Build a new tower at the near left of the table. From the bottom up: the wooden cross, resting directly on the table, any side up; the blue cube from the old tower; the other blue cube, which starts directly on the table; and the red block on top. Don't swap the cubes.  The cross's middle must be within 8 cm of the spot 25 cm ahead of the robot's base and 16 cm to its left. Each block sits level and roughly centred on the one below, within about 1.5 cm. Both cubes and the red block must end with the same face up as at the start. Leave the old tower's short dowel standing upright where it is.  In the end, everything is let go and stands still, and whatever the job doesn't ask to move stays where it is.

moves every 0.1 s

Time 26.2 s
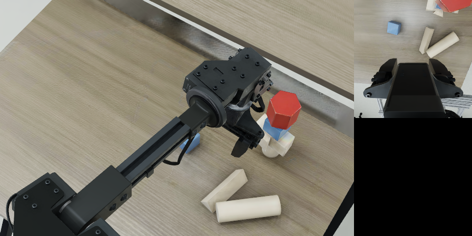C561 R516671338485599500417487554056

R504496502503502495500
R510491503505502490500
R525488512506506488500
R539489519506510487500
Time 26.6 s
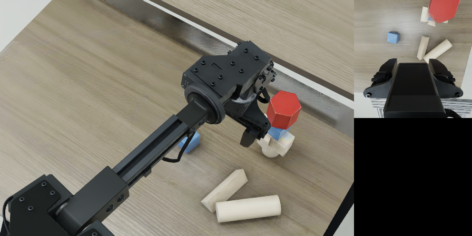C561 R521666342496600509419492558056

R543494523506510487500
R542503520505510489500
R536505516504509491500
R529504513503507493500
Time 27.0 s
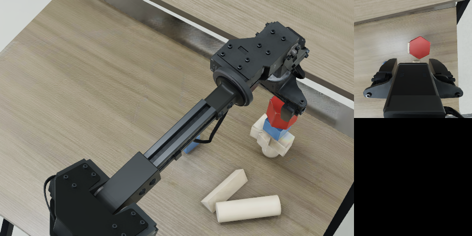C561 R534665350510598516427496568056

R522505506500505496500
R517505501498505499500
R509503499498502500500
R502502500
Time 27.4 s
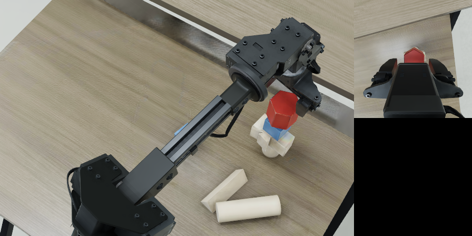C561 R540666352513598517430497572056

hold
hold
R502500499
R502499499
R502500499
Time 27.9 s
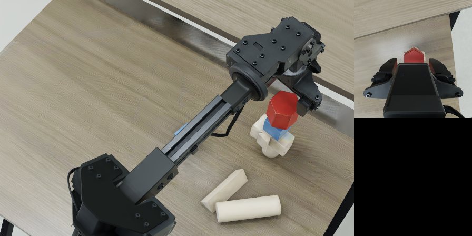C561 R540666352513598516431497572056

hold
R502501498
R502501498
hold
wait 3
